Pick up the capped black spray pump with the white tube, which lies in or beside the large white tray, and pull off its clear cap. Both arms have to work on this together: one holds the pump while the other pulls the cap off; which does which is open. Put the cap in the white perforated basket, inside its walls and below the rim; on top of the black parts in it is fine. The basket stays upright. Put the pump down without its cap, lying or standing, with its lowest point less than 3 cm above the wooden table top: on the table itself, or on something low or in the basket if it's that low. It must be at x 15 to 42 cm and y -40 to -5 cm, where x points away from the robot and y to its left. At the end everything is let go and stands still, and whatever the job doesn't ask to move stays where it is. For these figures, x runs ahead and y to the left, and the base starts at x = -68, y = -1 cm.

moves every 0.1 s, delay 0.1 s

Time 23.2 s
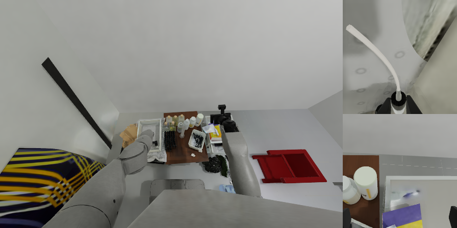C557 R589676362509563577599485501089e581650211 L436767318471590467523473406014e458633268 E500558

L500507498
L501507498
L501506499
L501505499
L501505500
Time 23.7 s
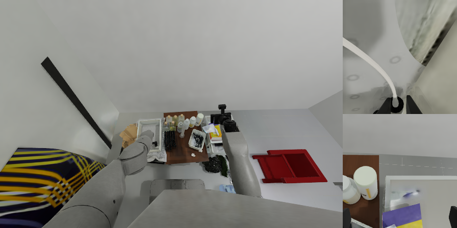C558 R590681364509563577599485501089e583656214 L438774319471590467523473407014e460639270 E500558

L501505501
L501504501
L501504501
L501504501
L501504500
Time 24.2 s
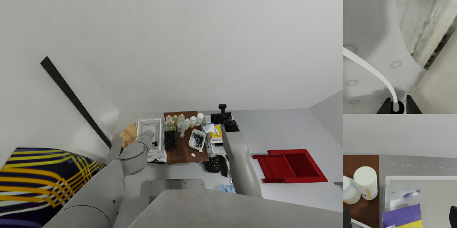C558 R590680364509563577599485501089e583656214 L438774319471590467523473407014e460639270 E500558

L501505501
L500500500
hold
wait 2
L500500500500500500495
L500500500500500500495
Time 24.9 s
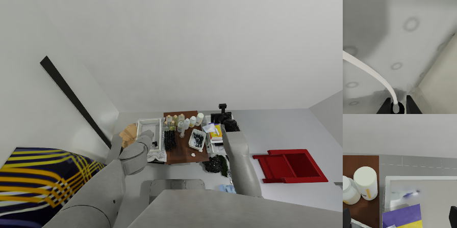C558 R590679364509563577599485501089e583656214 L438773319471590466523472407013e460639270 E500558

L500499500500500500495
L500499499499500500495
L500499499499500500495
L501499500500500500495
hold
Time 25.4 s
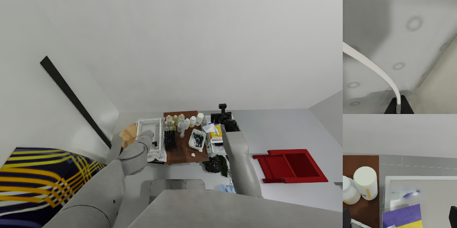C558 R590679364509563577599485501089e583656214 L437773319471590467523473406004e459639270 E500558

hold
hold
hold
L500499500500500500506
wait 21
R500498500
hold
hold
L500498500499500500507
L501497500
L503498502501499498500
L505497503502498495500
L508495503503497490500e435499486
L508495504506496488500e433499483
L504494504507496488500e444499483
